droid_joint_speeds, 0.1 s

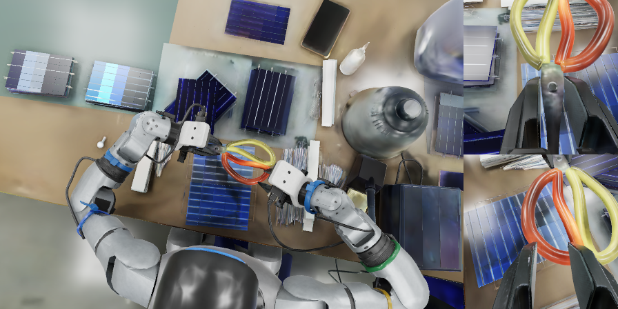R joints -28 -72 21 -41 64 43 27, 211 -60 141, 20 74 -64, 95 -30 -5, 25. L joints -39 57 -28 -6 -29 25 -70, 260 59 121, -3 -83 -56, -100 3 1, 18. Camera 141 1 864, 15 3 -99, 19 -98 0

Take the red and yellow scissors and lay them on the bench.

[0.15, -0.02, -0.03, 0.05, 0.05, 0.01, -0.14, 0.68, 0.42, 0.39, 0.36, 0.15, -0.16, -0.43, -0.20, 1.00]
